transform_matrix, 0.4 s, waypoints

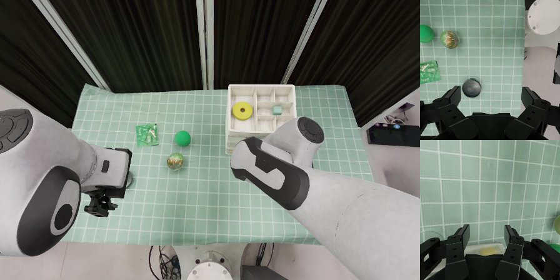R 452 -100 107, 0 30 -95, -3 95 30, 50. L 333 248 304, -1 -2 -100, -100 0 1, 85. Camera 233 5 869, 38 3 -92, 4 -100 -1
right matrix: -1.000 -0.028 0.002 0.452 -0.026 0.954 0.300 -0.100 -0.010 0.300 -0.954 0.107; gripper: 0.050
left matrix: -0.004 -1.000 -0.006 0.333 -1.000 0.004 -0.020 0.248 0.020 0.006 -1.000 0.304; gripper: 0.085

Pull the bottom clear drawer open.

right matrix: -1.000 -0.023 -0.006 0.457 -0.023 0.966 0.258 -0.099 0.000 0.258 -0.966 0.098
